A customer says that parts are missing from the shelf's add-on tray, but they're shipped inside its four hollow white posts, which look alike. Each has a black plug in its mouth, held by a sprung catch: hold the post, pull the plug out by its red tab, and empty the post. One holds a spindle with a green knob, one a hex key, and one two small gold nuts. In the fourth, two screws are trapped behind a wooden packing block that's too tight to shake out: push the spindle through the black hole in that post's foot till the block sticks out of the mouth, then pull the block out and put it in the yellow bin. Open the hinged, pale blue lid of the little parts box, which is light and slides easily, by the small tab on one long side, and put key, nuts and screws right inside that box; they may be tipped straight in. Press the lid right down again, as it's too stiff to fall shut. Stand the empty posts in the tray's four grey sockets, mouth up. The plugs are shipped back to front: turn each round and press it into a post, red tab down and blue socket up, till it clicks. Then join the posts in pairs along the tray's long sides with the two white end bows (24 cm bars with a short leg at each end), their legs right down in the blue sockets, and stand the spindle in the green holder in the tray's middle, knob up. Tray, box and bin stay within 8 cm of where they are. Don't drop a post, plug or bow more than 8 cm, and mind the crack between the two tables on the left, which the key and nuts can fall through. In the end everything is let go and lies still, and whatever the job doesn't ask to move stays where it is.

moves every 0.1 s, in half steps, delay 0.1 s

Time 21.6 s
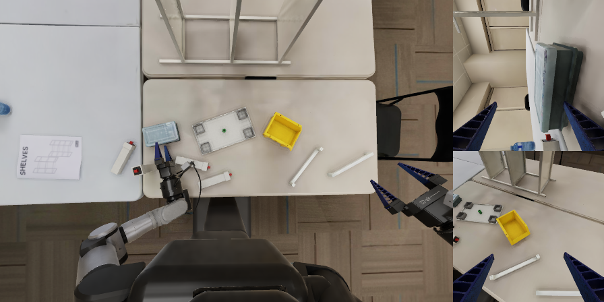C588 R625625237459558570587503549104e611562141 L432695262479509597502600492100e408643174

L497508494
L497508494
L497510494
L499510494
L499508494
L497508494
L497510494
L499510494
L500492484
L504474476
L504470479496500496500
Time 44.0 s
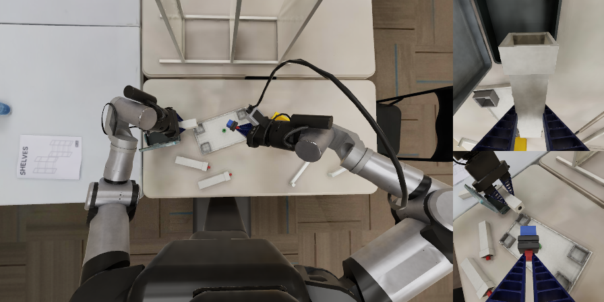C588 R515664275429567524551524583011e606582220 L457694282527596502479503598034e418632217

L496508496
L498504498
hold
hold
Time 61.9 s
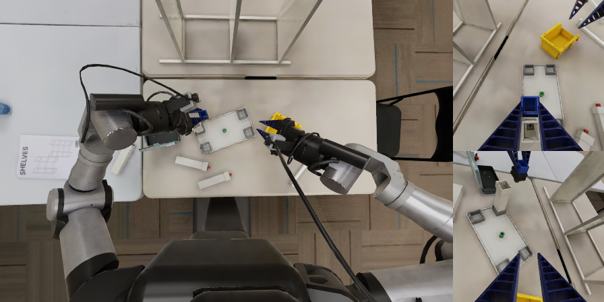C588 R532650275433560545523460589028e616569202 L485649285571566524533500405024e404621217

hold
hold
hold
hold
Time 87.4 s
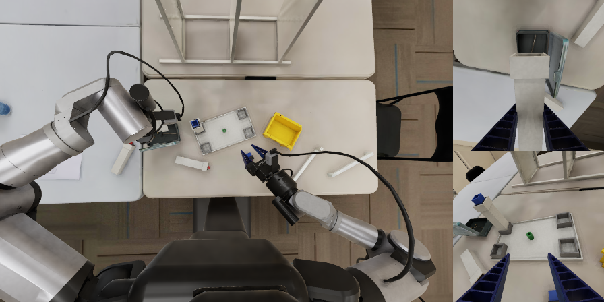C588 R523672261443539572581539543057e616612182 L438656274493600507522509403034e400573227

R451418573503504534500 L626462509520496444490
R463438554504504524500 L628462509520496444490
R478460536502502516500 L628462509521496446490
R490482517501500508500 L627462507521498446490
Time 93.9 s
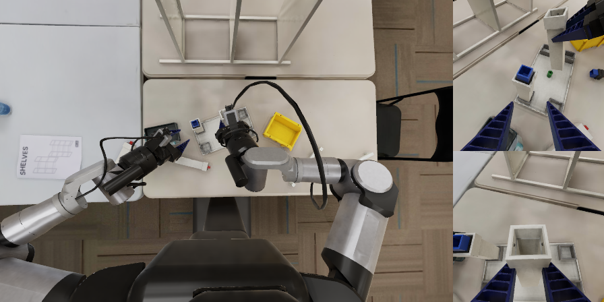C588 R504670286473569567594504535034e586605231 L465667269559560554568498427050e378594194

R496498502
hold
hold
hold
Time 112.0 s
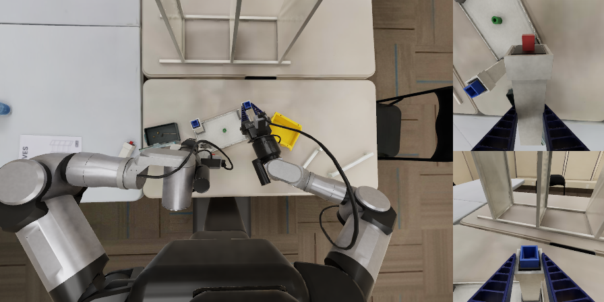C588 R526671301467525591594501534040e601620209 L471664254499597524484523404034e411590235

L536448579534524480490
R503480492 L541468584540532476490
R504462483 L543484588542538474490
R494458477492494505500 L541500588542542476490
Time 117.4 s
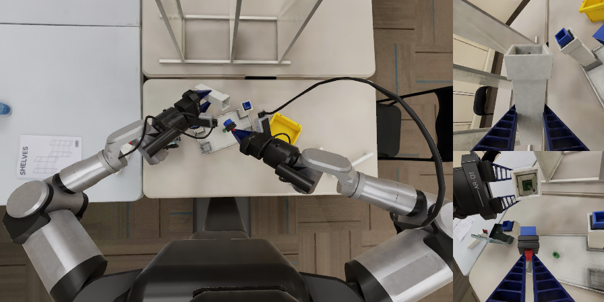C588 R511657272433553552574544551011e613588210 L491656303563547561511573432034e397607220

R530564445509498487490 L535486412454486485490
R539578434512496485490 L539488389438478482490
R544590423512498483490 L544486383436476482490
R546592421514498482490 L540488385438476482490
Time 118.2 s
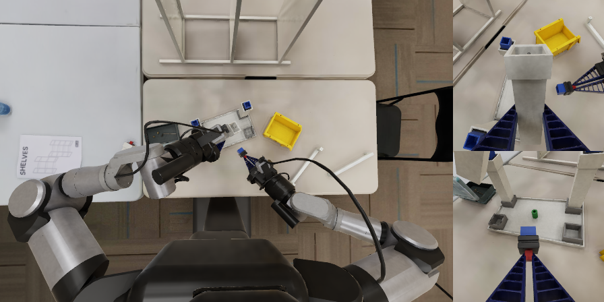C588 R527688246444555562579513560011e617608186 L501657264559572537556497417034e399609221

R538576440509500485490e487540409 L485546433455446489490
R532560457507502489490 L478554442459442492490
R518548476503500494490 L474558446459438494490
R511544487 L476560442459438494490
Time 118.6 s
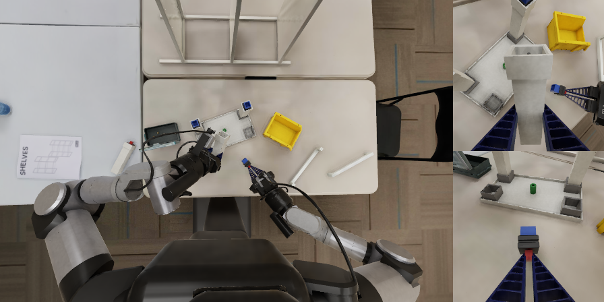C588 R533702235448555565579501562011e615616170 L497667252548580536584469455034e401619215

R504536498 L474562446459438494490
R504536498 L474562444459438494490
R504522498 L470562447459436494490e516558440
R502508500e495506488 L472562447459436494490e515554434
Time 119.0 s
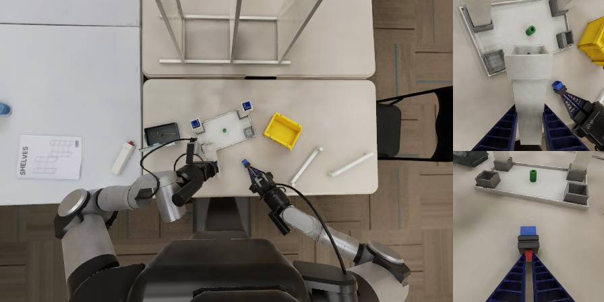C588 R534709234449556565579500561011e612620166 L491681240534589529590460517034e404631205

L471562449457434494490
L471562449459434494490
L473558455461442494490
L478552458463452492490
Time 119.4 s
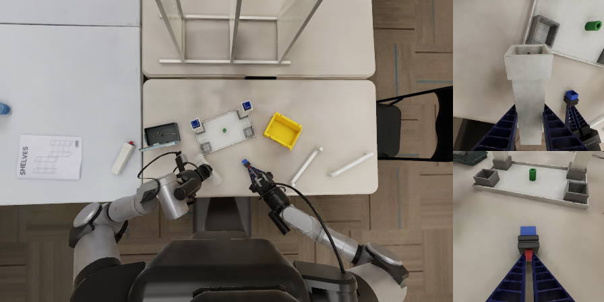C588 R534709234449556565579500561011e611621165 L485694229527595516568469567034e406639193

L486538479470472485490
L493530491473488477490
L490524503480492478490
L490522503484496482490
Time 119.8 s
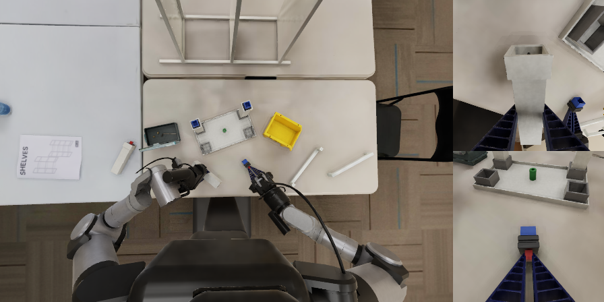C588 R534709234449556565579500562011e611621165 L483701226540592501554475580034e403639186

L494514501491498489490
L494506501
hold
hold
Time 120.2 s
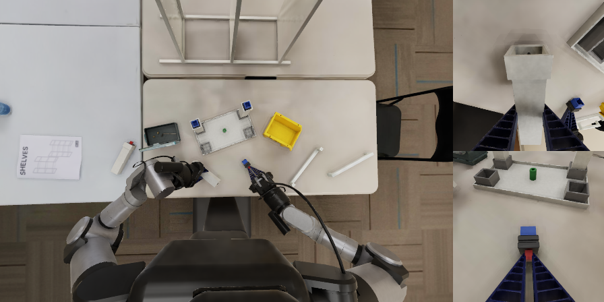C588 R534709234449556565579500562011e611621165 L483702227544590498553476582034e402638185

hold
R500500500500500500516 L498496500495500494490
R500500500500500500516 L496492500491500487490
R500500500500500500512 L493492507491498487490
L492492505489498487490
L494492505489500487490
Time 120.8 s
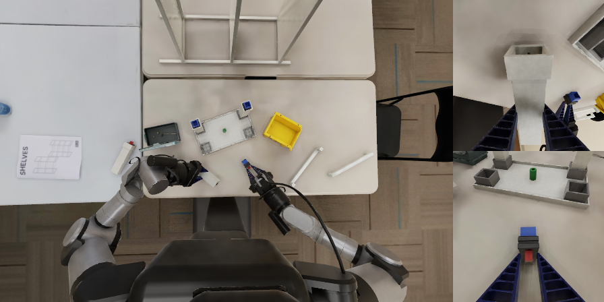C588 R534709234449556565579500562026e611621165 L482700226554584491550477583034e401637185

L493492509491498487490
L493490509491498487490
L493492507489500487490
L492492505489500487490
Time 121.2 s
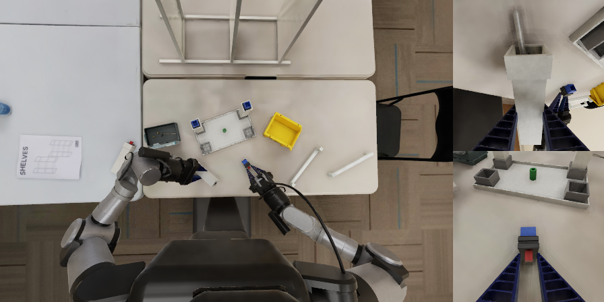C588 R534709234449556565579500562026e611621165 L481698227562577484548479585034e400637186

L495492507491498487490
L498496504495498492490
hold
hold
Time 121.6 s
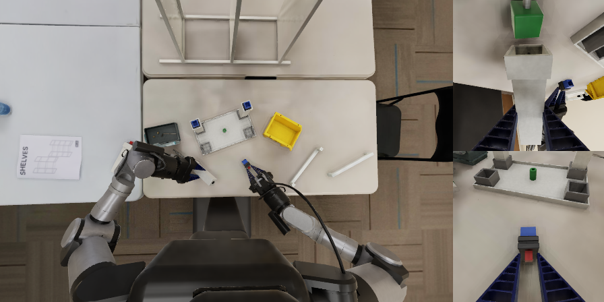C588 R534709234449556565579500562026e611621165 L480697228566573482546479586034e400637186

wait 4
L510500495
L517498488
L517496486
L509494489
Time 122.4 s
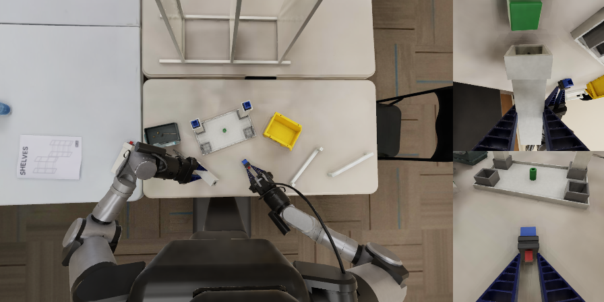C588 R534709234449556565579500562026e611621165 L482696227566573482546479586034e401637186

L505488493
L502482496
R512484485 L498474498502504502490
R523470469 L498468498504506502490
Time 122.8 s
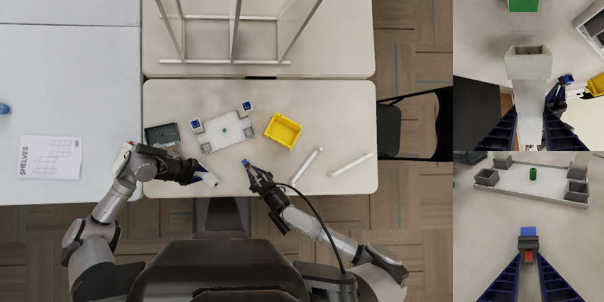C588 R535709234449556565579500562026e612620165 L483693226566573482546479586034e400637186

R519472470 L498476502510512499490
R512476479 L494488503516518498490
R503480488496502502500 L490496503526532499490
R495484492494502505500 L486500503536544498490
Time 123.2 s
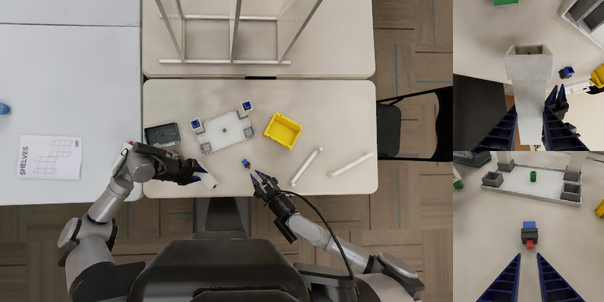C588 R538703228449557565579502561026e615614162 L482689226564574481559468574034e399635188

R478482498493502509532 L484502506542552498490
R466484501487504511532 L484504504544556497490
R434474505476508521518 L484502506546558497490
R408464505467510528500 L484502504546558497490
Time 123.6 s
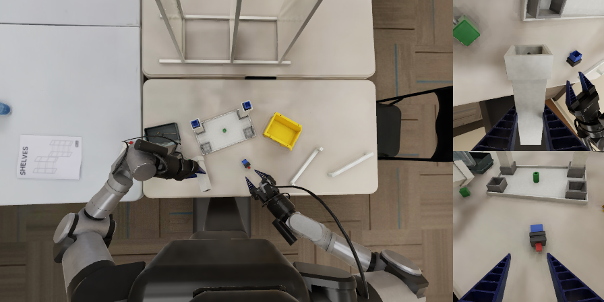C588 R531700227447560560581517555057e615614168 L479690228559579481580448530034e398633192

R386454508461512534500 L484502506546556497490
R374452507458514539500e475542571 L484502504546556497490
R370448507456514541500e463548566 L484502506546556497490
R372448509456516541500 L484502506546558497490
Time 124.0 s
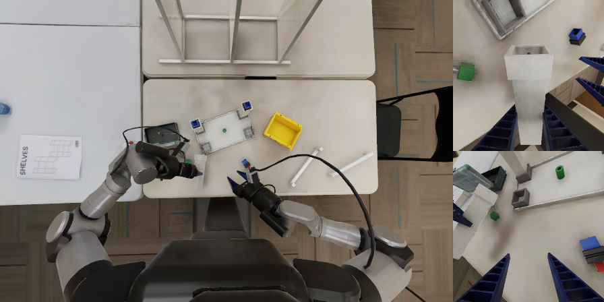C588 R509693228437562548578551537057e612620181 L476691229554583485581444482034e396630194

R380452510460514536500 L484502504546558497490
R388458508459512534500 L484502504546556497490
R420470508470510525500 L486502501544552497490
R447480510484508516500 L486504499540550498490
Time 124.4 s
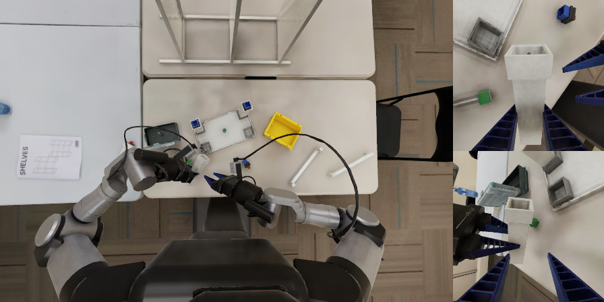C588 R485684228426556536563577509057e602629192 L473691231551586493561458432034e392627193

R476492504493504507500 L490502497528536497490
R494498505 L494502497518522498490
L496502498508512501490
L498502496
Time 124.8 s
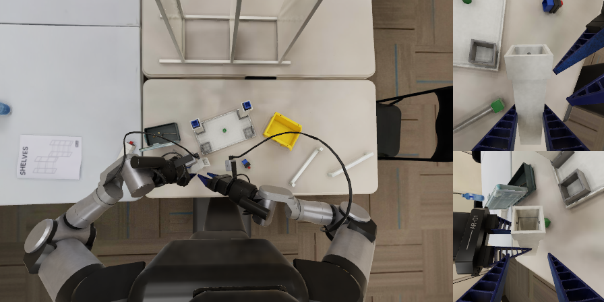C588 R480682229424555535559581503057e599632194 L471691231551586497542472413034e390624190

hold
hold
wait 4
R487510507
R473520513
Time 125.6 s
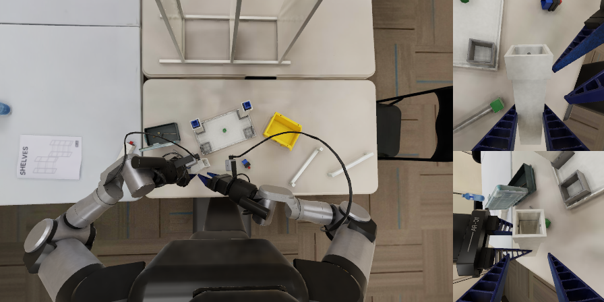C588 R480683230424555535559581503057e598632194 L471691231551586497541473413034e389624191

R465524514500500502500
R465524516
R471522513
R475518511
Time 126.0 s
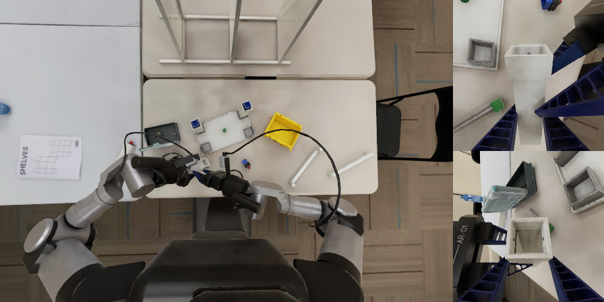C588 R473687233424554535558581503057e592636196 L471691231551586497541473413034e389624191

R486510505500500500460
R496502500500500500460
R498500498500500500460
R498500500500500500467
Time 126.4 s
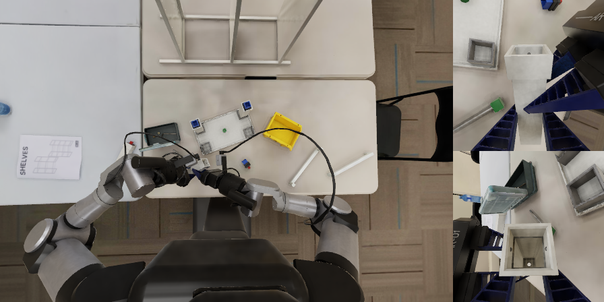C588 R471689234424554535558581502034e590638197 L471691231551586497541473413034e389624191

R498500500500500500467
R498500498500500500467
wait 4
L502500500500500498518
L502500500500498498518
L500500500500498500514
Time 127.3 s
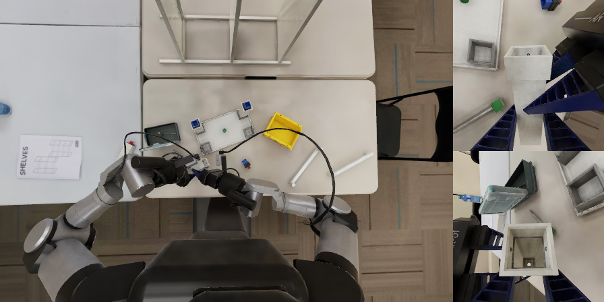C588 R470689234424554535559581502034e589638197 L471691231552586497541472413049e389624191

hold
hold
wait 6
L490480499
L478460500
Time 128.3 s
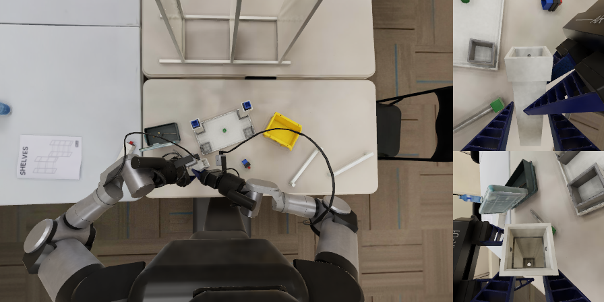C588 R470689234424554535558581502034e589638197 L471691231551586497541473413050e389623190

L472452505
L472454505
R514492521501496488490 L465464510502496500500
R528484541504492478490 L459476514502494500500
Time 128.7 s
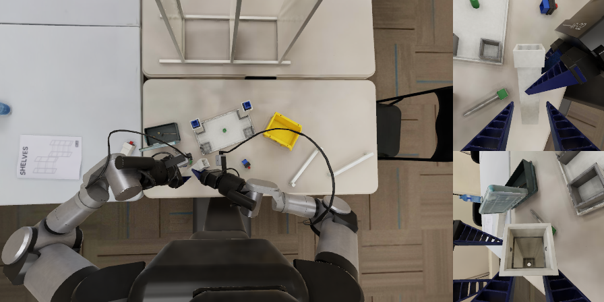C588 R471689234425556535560580502034e589636200 L465681232551586498542473413050e384616190

R542464576510486465490 L444482524502492500500
R554460591509484453490 L431482533504488502500
R557450609515482448490 L441488528504488502500
R561452608513482448490 L458492518502492500500
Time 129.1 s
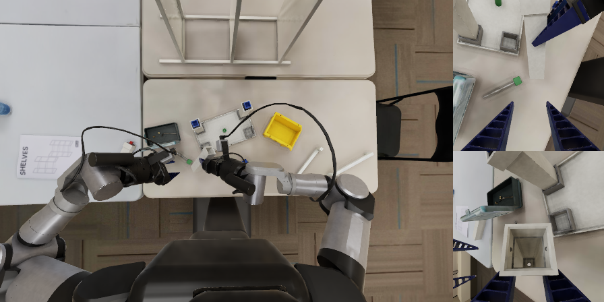C588 R483683251443577529582555514034e587618223 L452677237551586504547475416050e380608185

R564452612513482446490e453406575 L479496508
R564452614513484446490e444420558 L492498505
R553454603511486453490
R552456599511486455490
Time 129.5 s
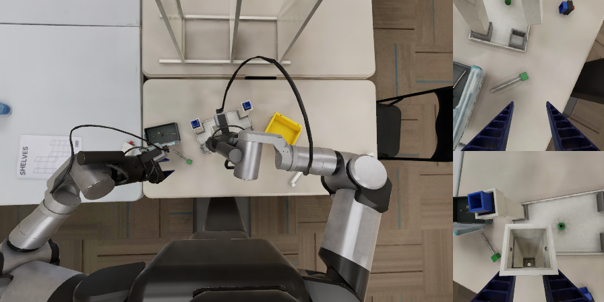C588 R497674272472591530594519529034e577601237 L450676238551586505549475416050e379606183

R539470570506490465490
R527478549506496477490
R514490521503498490490
R503494508
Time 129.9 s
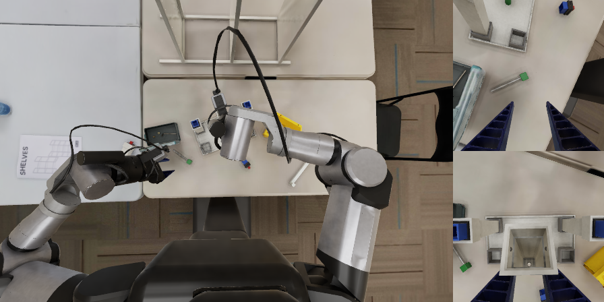C588 R503670282487594532594501535034e570593241 L450676238551586505549475416050e379606183

hold
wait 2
R482506484510500503490
R466514467521500508490
R454526444527498511490
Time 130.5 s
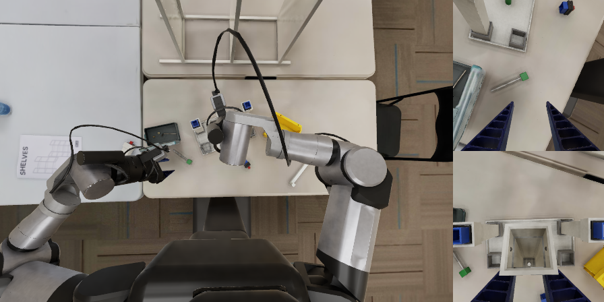C588 R500671280486590540594500534034e569595241 L450676238551586505549475417050e379606183

R449528437531498513490
R444530429531494511490
R447532431531496511490
R451530435529498511490e456578478
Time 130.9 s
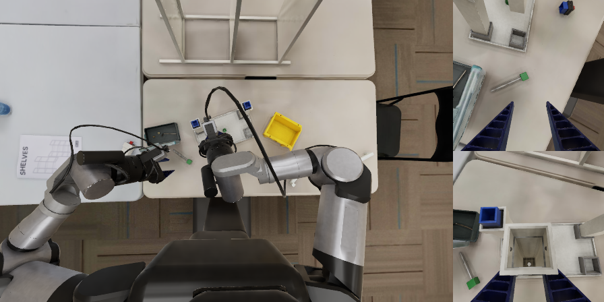C588 R490675271478577560594500534034e566604239 L450676238551586505549475417050e379606183

R455530438527498509490e453578473
R469524455517498506490
R485518471508500503490
R495512492506502501490
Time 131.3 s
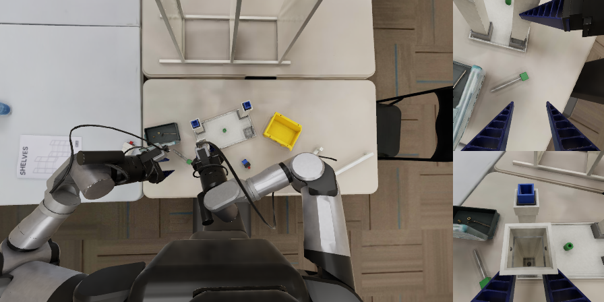C588 R482679261473563573594500535034e558617235 L450676238551586505549475417050e379606183

R497518494
R500520500
R498520498
R500524498
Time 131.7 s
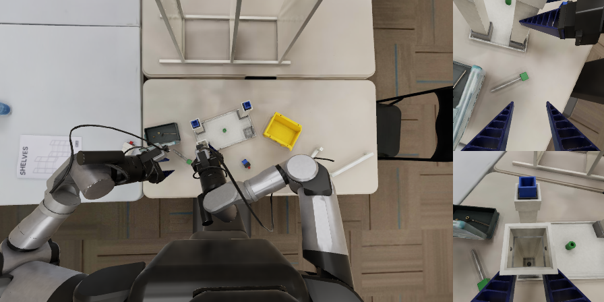C588 R481683260473563573594499535034e557619233 L450676238551586505549475417050e379606183

R498526498
R500534498
R500536498
R500520498
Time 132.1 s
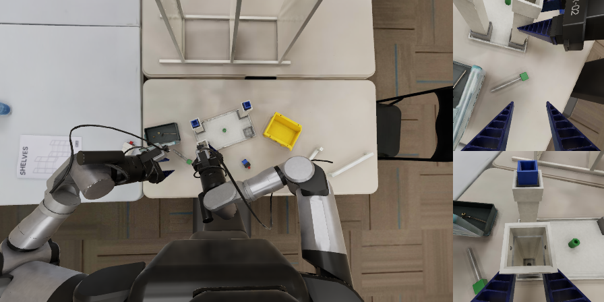C588 R481689260473563573594500535034e557621232 L450676238551586505549475417050e379606183

R500506498e505512491
Re505510493
hold
hold
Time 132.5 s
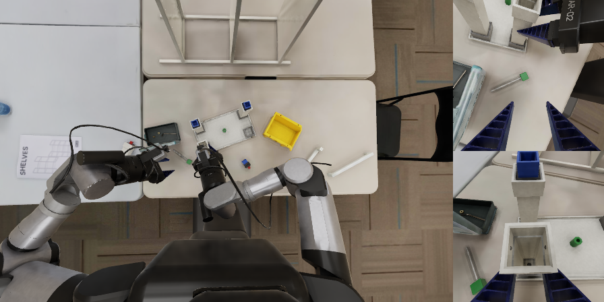C588 R481690260473563573594500535034e557623231 L450676238551586505549475417050e379606183

hold
R500502500500500500522
R500502500500500500522
R500500500500500500517
hold
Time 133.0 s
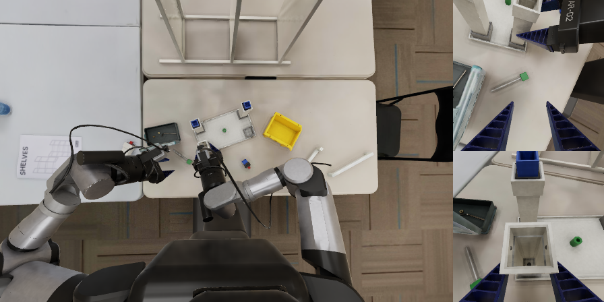C588 R481690260473563573594500535054e557623231 L450676238551586505549475417050e379606183

hold
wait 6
R509498475485500495500
R517496452473500491500
R516492460475500493500
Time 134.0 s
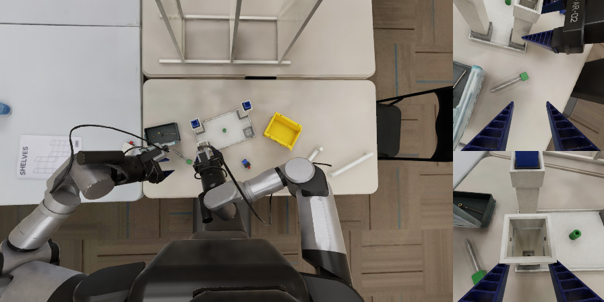C588 R483690254476571566594500535054e558622232 L450676238551586505549475417050e379606183

R515494470479498492500
R522502482479496492491
R527506491479496492491
R555520492464492486495
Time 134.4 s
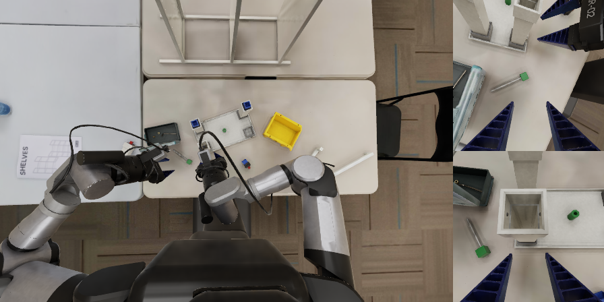C588 R488691249479583552593500537046e563618233 L450676238551586505549475417050e379606183

R575530488450486481500
R596532498441486476500e559462506
R606536495435482473500e534474502
R614528496442484468500
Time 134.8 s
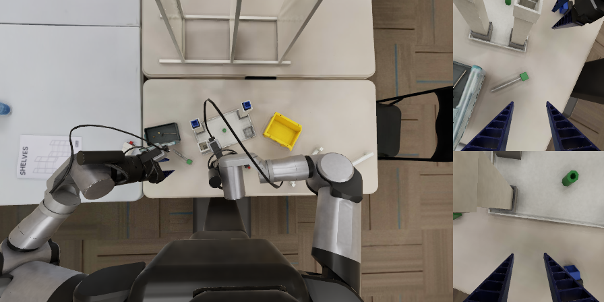C588 R508699243492599506586503551046e571611235 L450676238551586505549475417050e379606183

R616516498452480463500
R586506497467482471500
R558502500480490480500
R528500499489496489500
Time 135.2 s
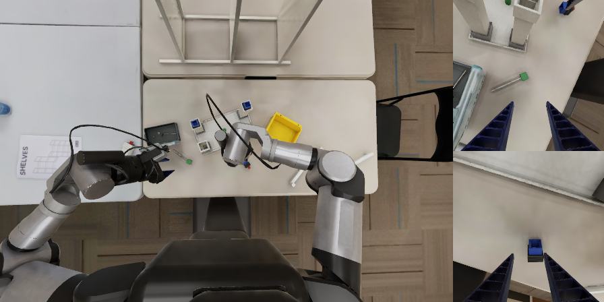C588 R527701242514597480579501562046e569609237 L450676238551586505549475417050e379606183

R508500501
hold
hold
hold
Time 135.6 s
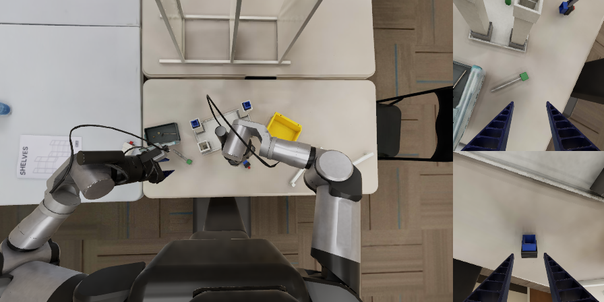C588 R527701242515597479579501561046e568609237 L450676238551586505549475417050e379606183

R504522496
R507546491502502500500
R511552487
R509546487
R505526491500500500460
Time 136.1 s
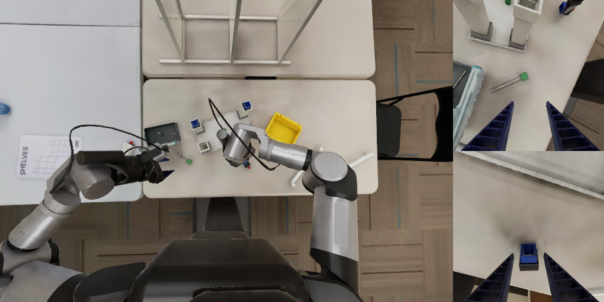C588 R529709241515597480579500561046e568612235 L450676238551586505549475417050e379606183

R504508496500500500460
R500502500500500500469
R500502500500500500477
R500500500500500500477
